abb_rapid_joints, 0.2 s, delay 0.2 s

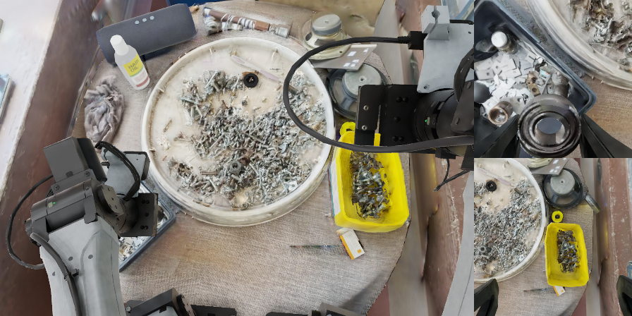R joints -13 76 97 -84 -6 -12, 271 -170 317, 47 0 -88, 1 -100 1, 98. L joints 30 62 41 -58 6 26, 177 207 96, 22 1 -97, 5 -100 0, 51. Camera 58 1 718, 35 6 -93, 8 -100 -4
T_ROB_R: MoveAbsJ [-13.1,76.1,97.5,-83.8,-5.8,-12.1], vmax, fine, tool0;
T_ROB_R: g_MoveTo 98.2;
T_ROB_L: MoveAbsJ [29.8,61.8,41.4,-58.2,6.1,26.3], vmax, fine, tool0;
T_ROB_L: g_MoveTo 50.7;

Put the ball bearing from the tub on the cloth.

T_ROB_L: MoveAbsJ [5.4,51.9,34.0,-63.1,-4.7,-22.1], vmax, fine, tool0;
T_ROB_L: g_MoveTo 39.1;
